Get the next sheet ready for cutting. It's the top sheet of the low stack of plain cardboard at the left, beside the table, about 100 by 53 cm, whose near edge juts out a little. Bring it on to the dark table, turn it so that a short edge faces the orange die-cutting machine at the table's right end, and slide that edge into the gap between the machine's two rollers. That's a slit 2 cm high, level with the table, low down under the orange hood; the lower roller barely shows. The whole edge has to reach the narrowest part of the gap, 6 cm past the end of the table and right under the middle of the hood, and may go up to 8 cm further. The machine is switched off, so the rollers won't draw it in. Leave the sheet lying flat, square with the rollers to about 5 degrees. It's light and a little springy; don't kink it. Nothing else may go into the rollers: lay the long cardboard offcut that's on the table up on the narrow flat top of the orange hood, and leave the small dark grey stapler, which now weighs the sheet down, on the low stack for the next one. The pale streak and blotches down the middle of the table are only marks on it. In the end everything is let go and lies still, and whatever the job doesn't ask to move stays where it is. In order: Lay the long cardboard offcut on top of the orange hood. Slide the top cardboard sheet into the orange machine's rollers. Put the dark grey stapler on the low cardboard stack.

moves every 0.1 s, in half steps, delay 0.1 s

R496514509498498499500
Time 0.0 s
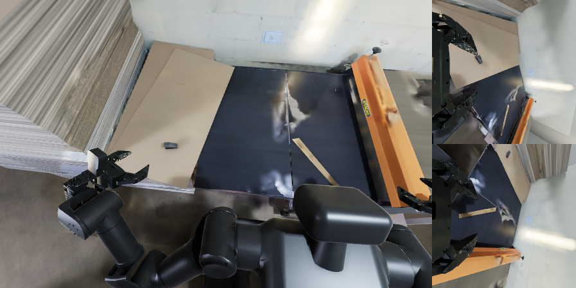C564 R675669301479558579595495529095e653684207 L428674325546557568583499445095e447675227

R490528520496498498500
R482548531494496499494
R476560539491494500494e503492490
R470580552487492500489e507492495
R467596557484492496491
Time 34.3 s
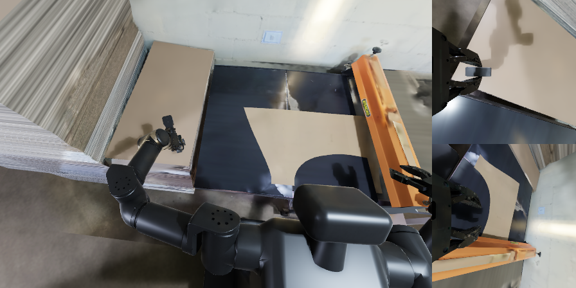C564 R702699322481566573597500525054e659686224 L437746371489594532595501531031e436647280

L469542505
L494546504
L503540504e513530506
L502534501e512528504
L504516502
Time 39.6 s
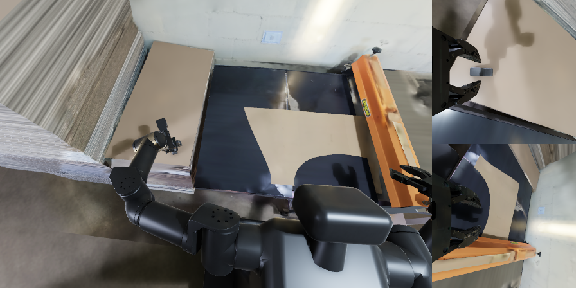C564 R702699322481566573597500525054e659686224 L433748371489594532595500532057e436647278

L505390462
L506404452
L505420453
L505448467
L501468480
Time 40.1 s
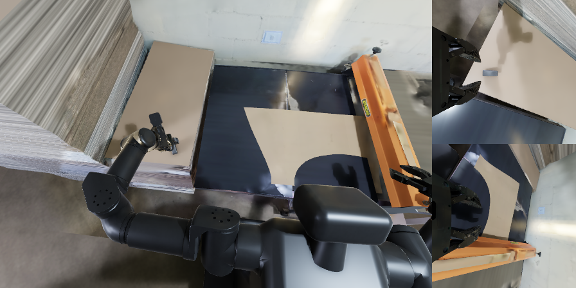C564 R702699322481566573597500525054e659686224 L434726361489594533595500532058e429633268

L504486491
L502496496
hold
hold
hold
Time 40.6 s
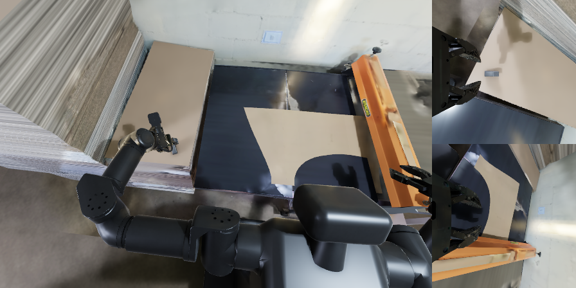C564 R702699322481566573597500525054e659686224 L435724360489594533595500532058e429630266

hold
hold
hold
hold
hold
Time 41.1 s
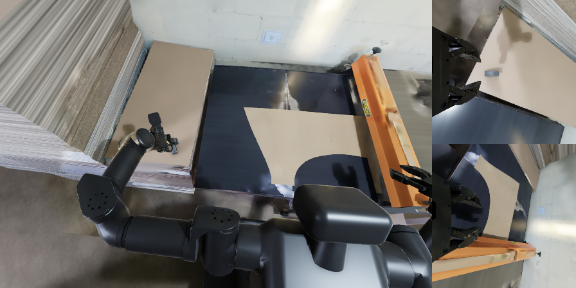C564 R702699322481566573597500525054e659686224 L435724360489594533595499532058e429630266

hold
hold
hold
hold
hold
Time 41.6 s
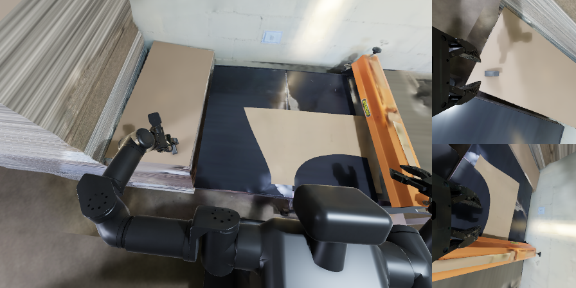C564 R702699322481566573597500525054e659686224 L435724360489594533595499532058e429630266

done
